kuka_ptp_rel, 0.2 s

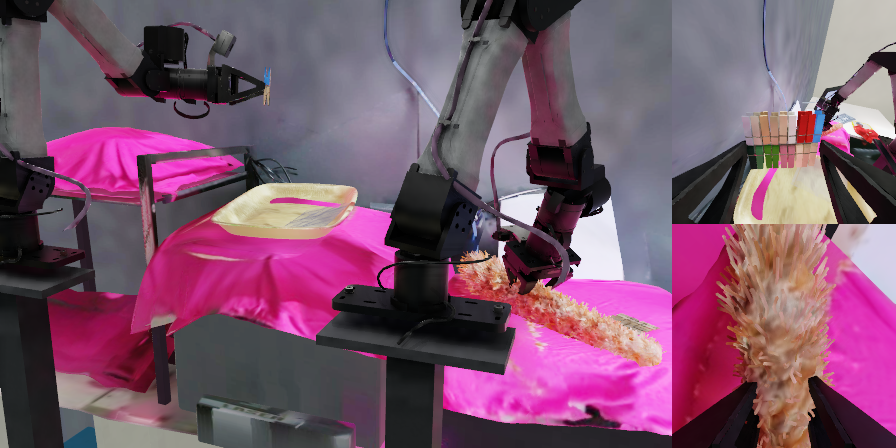R joints -26 118 53 -16 -21 -68, 331 -402 243, 29 26 -92, 69 -72 1, 36. L joints -9 94 51 37 58 0, 392 103 563, 39 -92 -5, -92 -39 8, 72. Camera -684 -475 591, 90 36 -23, 37 -93 0

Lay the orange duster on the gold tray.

R: PTP_REL {A1 0.09, A2 0.08, A3 0.11, A4 0.01, A5 0.00, A6 0.08}
R: GRIP(29.1)
L: PTP_REL {A1 -0.02, A2 -0.15, A3 0.03, A4 -0.28, A5 0.05, A6 0.21}
L: GRIP(66.0)
